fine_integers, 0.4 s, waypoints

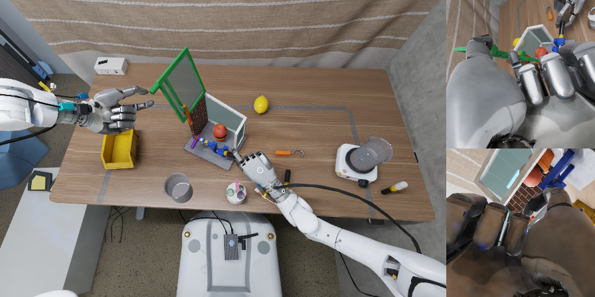R 477 -27 98, 74 43 -51, -47 -22 -86, 26, tips -54 -144 236, -51 -178 236, -26 -143 137, -5 -145 133, 14 -152 126. L 521 220 377, 24 -97 3, -2 -4 -100, 31, tips -61 148 217, -60 190 218, -29 154 120, -8 155 117, 11 162 110. Camera 146 2 863, 42 2 -91, 2 -100 -2
47716,-2718,9782,-18502,11267,-5887,2641,-5402,-14393,23596,-5124,-17844,23632,-2575,-14350,13748,-492,-14542,13347,1439,-15205,12552,52129,21951,37717,-2837,20654,-21382,3149,-6079,14832,21718,-5972,18964,21829,-2902,15371,12038,-812,15532,11743,1148,16150,10987

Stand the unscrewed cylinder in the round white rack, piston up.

47514,-2627,9986,-17879,14210,-3640,2926,-5386,-14424,23587,-5115,-17818,23625,-2575,-14350,13747,-492,-14543,13346,1437,-15209,12549,52130,21956,37716,-2836,20638,-21398,3355,-6073,14858,21712,-5953,18912,21818,-2901,15367,12043,-812,15533,11743,1148,16150,10987
